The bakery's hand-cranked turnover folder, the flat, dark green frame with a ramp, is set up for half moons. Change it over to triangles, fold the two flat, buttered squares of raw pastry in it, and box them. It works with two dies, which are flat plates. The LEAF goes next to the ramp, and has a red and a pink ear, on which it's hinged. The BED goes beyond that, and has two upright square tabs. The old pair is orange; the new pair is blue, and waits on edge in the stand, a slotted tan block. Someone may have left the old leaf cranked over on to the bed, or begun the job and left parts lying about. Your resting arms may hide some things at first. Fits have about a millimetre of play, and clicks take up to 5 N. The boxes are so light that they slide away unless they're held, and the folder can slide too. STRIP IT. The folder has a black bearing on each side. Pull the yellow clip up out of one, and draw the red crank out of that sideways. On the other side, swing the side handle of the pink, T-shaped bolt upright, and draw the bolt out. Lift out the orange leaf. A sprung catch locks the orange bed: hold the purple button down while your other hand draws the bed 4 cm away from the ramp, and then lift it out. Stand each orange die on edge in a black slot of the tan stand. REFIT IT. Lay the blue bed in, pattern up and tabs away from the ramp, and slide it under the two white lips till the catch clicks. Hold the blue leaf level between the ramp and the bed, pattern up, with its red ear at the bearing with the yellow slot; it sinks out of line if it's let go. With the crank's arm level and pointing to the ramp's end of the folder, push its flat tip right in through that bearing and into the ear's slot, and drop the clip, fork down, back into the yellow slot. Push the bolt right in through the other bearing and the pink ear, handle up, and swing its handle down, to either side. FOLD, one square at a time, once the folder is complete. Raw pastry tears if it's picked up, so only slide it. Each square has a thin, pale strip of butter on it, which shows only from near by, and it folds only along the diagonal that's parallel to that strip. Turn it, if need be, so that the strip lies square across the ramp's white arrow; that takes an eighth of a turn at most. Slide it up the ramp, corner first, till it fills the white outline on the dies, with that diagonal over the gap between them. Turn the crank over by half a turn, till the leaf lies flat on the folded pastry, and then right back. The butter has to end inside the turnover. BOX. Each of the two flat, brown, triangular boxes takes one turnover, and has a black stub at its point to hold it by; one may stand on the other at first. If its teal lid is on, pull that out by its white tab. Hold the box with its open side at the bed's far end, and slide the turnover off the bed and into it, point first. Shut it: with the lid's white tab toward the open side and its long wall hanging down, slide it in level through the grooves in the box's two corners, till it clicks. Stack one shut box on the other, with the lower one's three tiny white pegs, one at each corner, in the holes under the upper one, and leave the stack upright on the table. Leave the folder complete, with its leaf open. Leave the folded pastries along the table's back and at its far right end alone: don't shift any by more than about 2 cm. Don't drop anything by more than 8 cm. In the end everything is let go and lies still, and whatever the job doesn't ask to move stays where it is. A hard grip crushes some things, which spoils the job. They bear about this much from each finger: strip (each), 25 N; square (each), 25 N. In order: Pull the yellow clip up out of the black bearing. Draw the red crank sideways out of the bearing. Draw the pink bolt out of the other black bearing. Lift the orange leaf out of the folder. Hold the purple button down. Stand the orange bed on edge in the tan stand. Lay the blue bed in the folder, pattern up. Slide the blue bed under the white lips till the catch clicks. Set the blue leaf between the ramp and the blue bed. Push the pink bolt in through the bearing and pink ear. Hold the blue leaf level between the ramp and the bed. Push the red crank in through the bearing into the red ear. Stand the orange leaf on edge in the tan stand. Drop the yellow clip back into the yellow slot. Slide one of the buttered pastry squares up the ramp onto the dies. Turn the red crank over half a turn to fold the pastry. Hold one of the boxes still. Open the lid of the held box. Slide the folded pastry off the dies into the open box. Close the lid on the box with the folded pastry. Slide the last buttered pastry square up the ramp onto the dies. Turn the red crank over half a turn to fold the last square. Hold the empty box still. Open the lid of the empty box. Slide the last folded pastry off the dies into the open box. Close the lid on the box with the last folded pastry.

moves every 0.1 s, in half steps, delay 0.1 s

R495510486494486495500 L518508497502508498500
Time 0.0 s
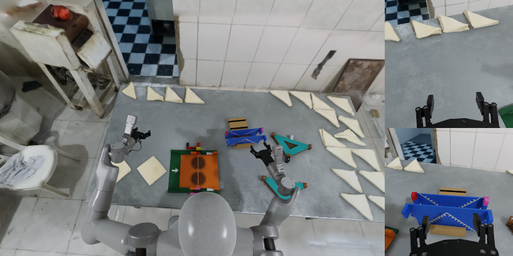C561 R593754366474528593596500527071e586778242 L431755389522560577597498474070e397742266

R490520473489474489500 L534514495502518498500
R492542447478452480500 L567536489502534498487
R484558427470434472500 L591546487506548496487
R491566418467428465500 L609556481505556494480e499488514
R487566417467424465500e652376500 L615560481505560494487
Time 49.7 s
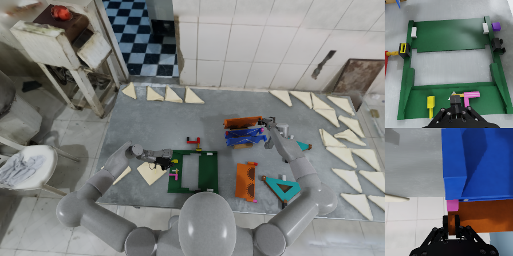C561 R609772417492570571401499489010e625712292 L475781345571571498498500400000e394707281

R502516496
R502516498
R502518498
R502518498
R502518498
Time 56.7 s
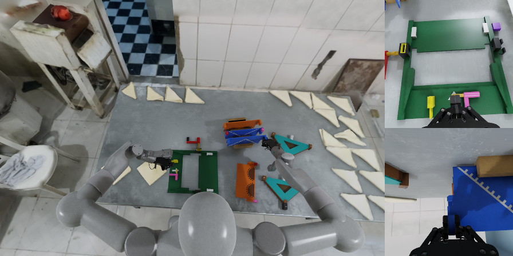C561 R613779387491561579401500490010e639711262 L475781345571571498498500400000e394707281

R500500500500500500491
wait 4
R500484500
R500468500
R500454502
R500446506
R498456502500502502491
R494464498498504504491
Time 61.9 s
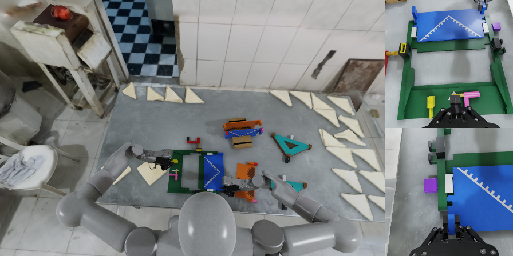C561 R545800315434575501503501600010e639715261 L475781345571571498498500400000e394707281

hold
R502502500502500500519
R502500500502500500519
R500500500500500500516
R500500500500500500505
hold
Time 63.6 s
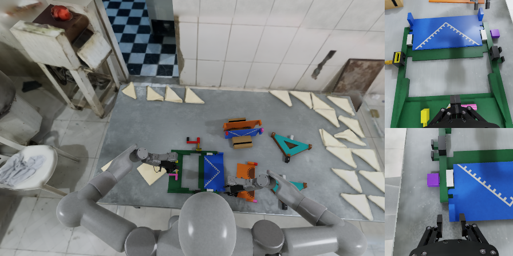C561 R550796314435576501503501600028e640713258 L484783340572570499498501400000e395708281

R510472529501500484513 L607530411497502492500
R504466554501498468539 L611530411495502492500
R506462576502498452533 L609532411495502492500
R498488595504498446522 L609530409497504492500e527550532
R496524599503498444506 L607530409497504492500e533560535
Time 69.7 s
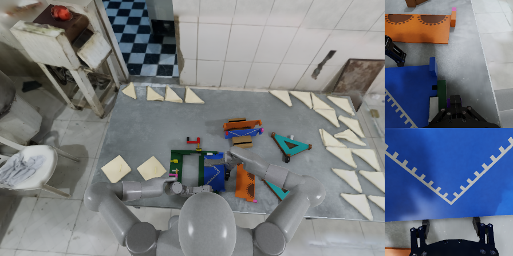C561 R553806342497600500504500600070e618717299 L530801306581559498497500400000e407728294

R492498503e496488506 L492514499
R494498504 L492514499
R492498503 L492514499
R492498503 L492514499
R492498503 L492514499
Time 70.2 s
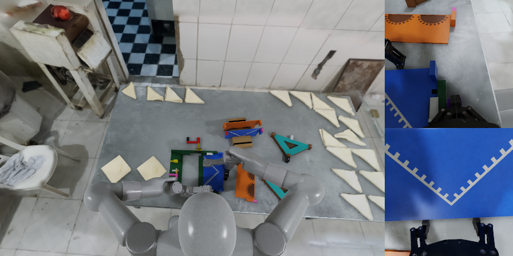C561 R551806342497600500504500600070e617716300 L530801306581559498497500400000e407728294

R492498503 L492514499
R490498503 L492514499
R490498503 L492514499
R488498503 L492514499
R488498501e493490507 L492514499
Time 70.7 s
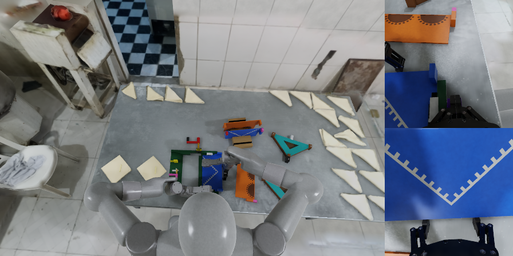C561 R550806342497600500504500600070e616716301 L530801306581559498497500400000e407728294

R484498501e491488509 L492512499
R484498503 L492512499
R484498503 L492512499
R484498503 L492512499
R484498503 L492512499
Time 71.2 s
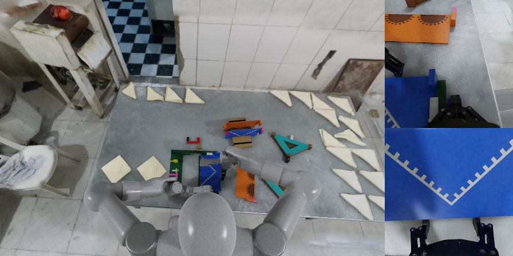C561 R547806342498600500504500600070e614715303 L530801306581559498497500400000e407728294

R482500501 L492512499
R500500500500500500500 L492512499
L492512499
L492512499
L492512499
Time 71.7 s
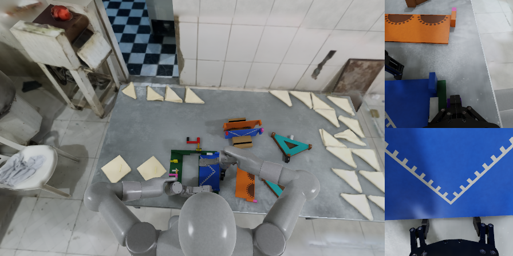C561 R546806343498600499505501600072e613716304 L530801306581559498497500400000e407728294

L492512499
R500498502500502500500 L492512499
R500496500502504502500 L492512499
L492512499
R498500500 L492512499
R494500500 L492512499
R492500501 L492514499
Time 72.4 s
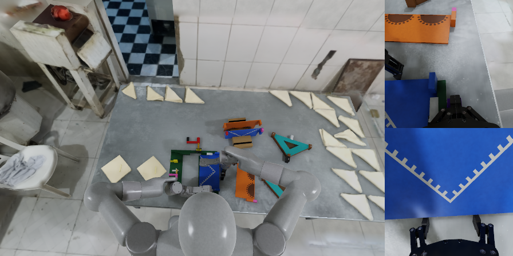C561 R546805343497600500506500600072e614716303 L530801306581559498497500400000e407728294

R492500501 L492514499
R490500501e493486509 L492514499
R488500501e491486509 L492514499
R488498503 L492514499
R492498505 L492514499
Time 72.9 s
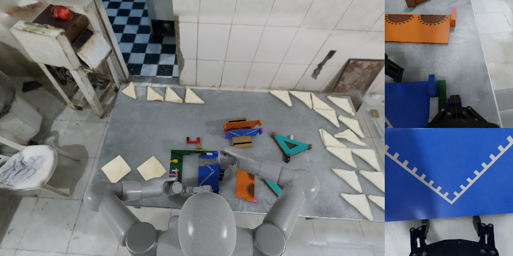C561 R545805342497600500507500600072e612714304 L530801306581559498497500400000e407728294

R494498502 L492514499
R500500500 L492514499
L492514499
L492514499
L492512499
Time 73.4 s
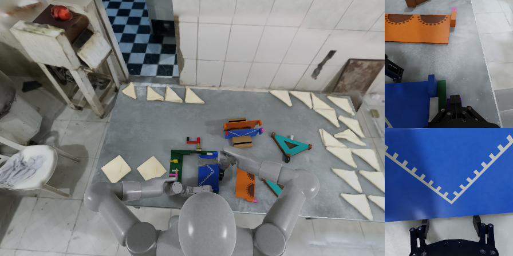C561 R545805342497600500507500600072e612714305 L530801306581559498497500400000e407728294

L492512499
R504484500 L494496498
R510470501 L494480498
R510466505500500498500 L492470503
R511472507502498496500 L493468507
R509480511506490496495 L485476511502500502514
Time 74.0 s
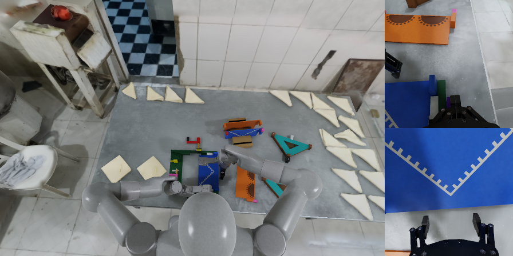C561 R546801343498600500506500600072e613711304 L529798306580560497497499400000e406725293

R507486515507484493495 L479482516502500502506
R511484535515464485487e475448516 L453482534500500504506
R513478555522446478489e466434521 L430478552500498506500
R516466573530434471480 L404472578503496508509
R516464577532430469485 L391468585501498508508
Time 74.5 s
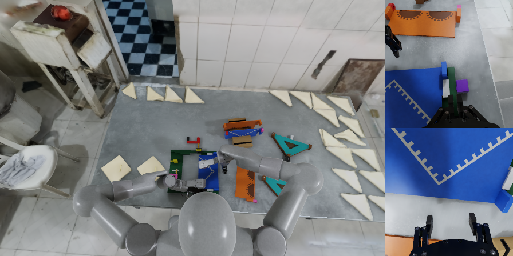C561 R549797352508599515474488596057e609701306 L518793313577563497497499400006e400719288

R516466575531428467478 L383466596503498510512
R518466575531428467485 L383466596505498510508
R518466575532426469483 L383464594505498510505e484486471
R518466573532426469490e517482485 L383466590503496510500e488492481
R520468573532428469494e530498479 L404472576500496506500
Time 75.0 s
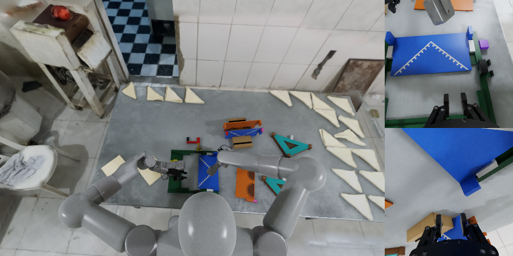C561 R552788372511585551416481551029e605689306 L489785334572569496496499400019e394711280

R522474568530432471500 L423478562500498506500
R521478559526442474500 L451484542
R520478553522450478500e534514477 L472490526
R515484537515468485500e539530481 L489496509
R518498519508488495500 L494498504
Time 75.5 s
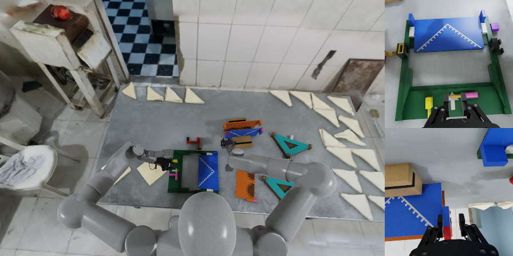C561 R554781387494569572400498494026e612688302 L475781344570572497497499400019e394710280

R505502508504494498500
R504502504
hold
hold
R503512510
R504522520498502500500
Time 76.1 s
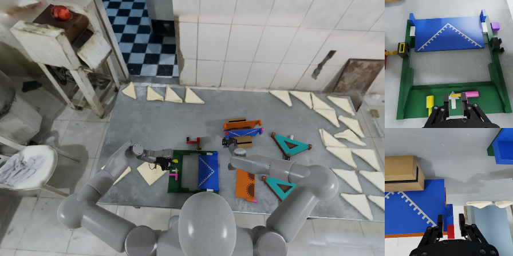C561 R556781389492567573401500490026e614691301 L475781345570572497497499400019e394710280

R500530526e499540512
R496530528e499548512
R500530520
R499524514
R495508508
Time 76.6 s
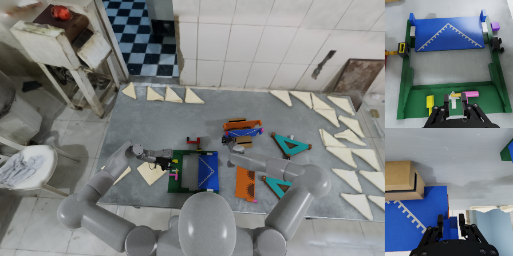C561 R556788395493568573400500491026e613698303 L475781345570572497497499400019e394710280

R496502504
R498498502500500502475e504508498
R498498502500500502475e506508498
R502500500500500500485
R502500500500500500489
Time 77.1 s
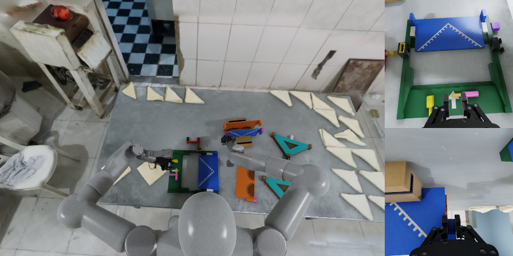C561 R555788396492568573400499490012e613699304 L475781345570572497497499400019e394710280

R502500500500500500489
R500500500500500500489
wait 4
R500484500
R500468500
R500452502
R496444504
R494444504498504504490
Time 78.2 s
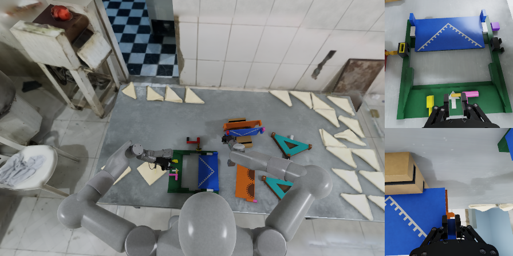C561 R556783395493569572400500490012e614697302 L475781345570572497497499400019e394710280

R490446503497508508490e509492489
R478432498487516517490e505490494
R469424490478522524490
R449408490471532534490
R435404485462542545490
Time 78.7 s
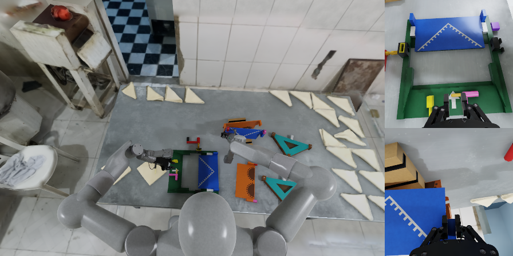C561 R551769392492579561401485507012e614693301 L475781345570572497497499400019e394710280

R416436481458546548490
R412472479456546548490
R407504469454546548490e461530535
R409514469454546548490
R407522465452546548490
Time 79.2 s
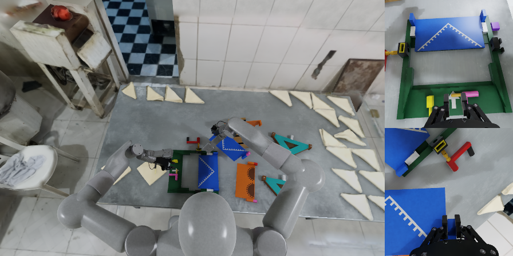C561 R531760385475591532429460557012e606694307 L475781345570572497497499400019e394710280

R409522467452546548490
R413534467452546548490
R417548471454546548490
R431584471455542544490
R442610473457538542490
